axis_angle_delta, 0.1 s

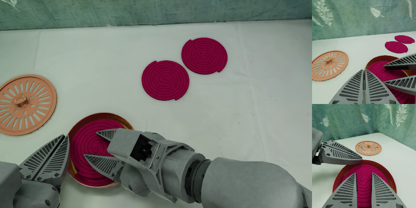R 384 186 56, 31 75 -59, 93 -38 0, 41. L 391 257 61, 81 -10 -58, -13 -99 -1, 3. Camera 272 59 538, 40 1 -92, 2 -100 -1

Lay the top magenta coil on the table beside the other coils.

right position: -0.2 -0.6 0.1; gripper: 8.2
left position: 0.0 0.0 0.0; rotation: -0.99 0.11 0.12 0.1; gripper: 0.0
